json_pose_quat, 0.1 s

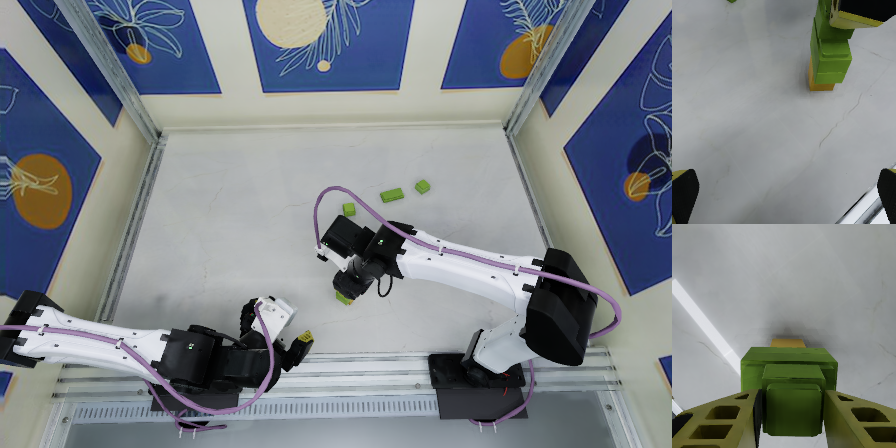R 181 -33 108, 17 22 -96, 79 -61 0, 31. L 91 98 118, 63 -50 -60, -62 -78 -1, 92. Camera -112 -6 851, 51 0 -86, -2 -100 -1
{"right": {"position": [0.181, -0.033, 0.108], "rotation": [0.063, -0.888, -0.439, -0.127], "gripper": 0.031}, "left": {"position": [0.091, 0.098, 0.118], "rotation": [0.145, 0.844, -0.297, 0.423], "gripper": 0.092}}

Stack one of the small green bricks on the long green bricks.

{"right": {"position": [0.179, -0.033, 0.106], "rotation": [0.064, -0.886, -0.442, -0.124], "gripper": 0.018}, "left": {"position": [0.092, 0.098, 0.118], "rotation": [0.145, 0.843, -0.297, 0.424], "gripper": 0.093}}
